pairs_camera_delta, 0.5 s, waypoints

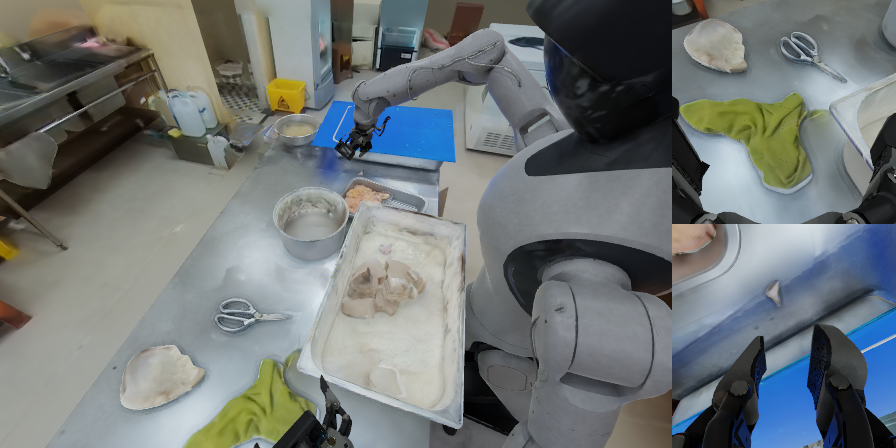R 85 -275 1102, -8 49 87, -70 -65 30, 31. L -75 299 456, -68 -31 66, 70 -55 46, 121. Camera 773, 0 -67 -75

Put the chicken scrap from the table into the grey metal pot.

R: position x=+11 y=+40 z=+87 rotation rx=-1.7 ry=+10.6 rz=-6.6 grip=-2
